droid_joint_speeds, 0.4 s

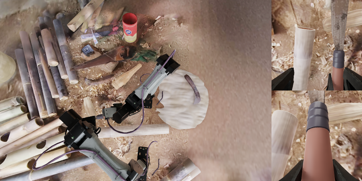R joints 52 61 35 -25 25 24, 229 -52 139, 69 19 -70, 31 -95 4, 31. L joints -35 105 112 -89 -5 -53, 299 35 245, 17 -2 -99, 31 -95 7, 61. Camera 68 -5 940, 3 -26 -96, -99 -11 0

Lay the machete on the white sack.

[-0.61, -0.12, 0.08, -0.06, 0.44, 0.10, 0.84, 0.76, -0.83, -0.71, 0.10, 0.12, 0.98, 0.31]
